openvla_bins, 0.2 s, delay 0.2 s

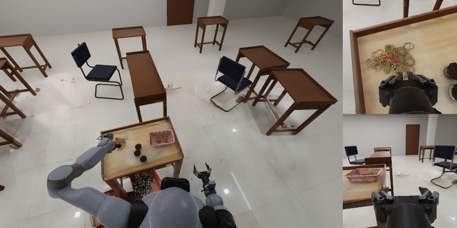R 221 386 1149, -13 -54 83, 99 -8 10, 90. L -463 289 1317, -2 24 97, 100 -3 3, 14. Camera 1427, 1 -66 -75

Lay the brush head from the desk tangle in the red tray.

128 128 128 128 128 128 255 122 132 131 128 125 126 44
